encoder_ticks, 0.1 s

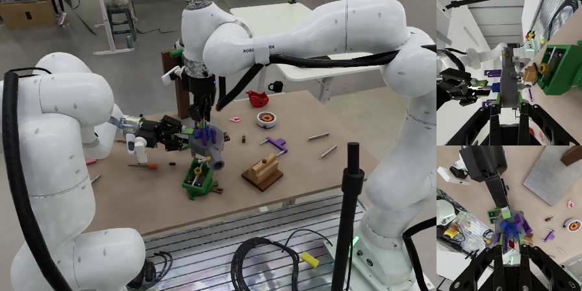R joints 9 9 45 -97 -7 103 9, 365 56 243, 0 0 -100, 74 -67 0, 36. L joints -4 17 -3 -124 -72 77 -126, 388 97 169, -48 -88 -1, 0 1 -100, 41. Camera -397 231 834, 72 -21 -66, -28 -96 0
2145,2152,2564,939,1968,3223,2154,36,2000,2245,2015,632,1230,2921,611,41

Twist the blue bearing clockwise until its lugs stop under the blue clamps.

2140,2144,2563,918,1976,3243,2149,37,2000,2245,2015,632,1230,2921,611,1
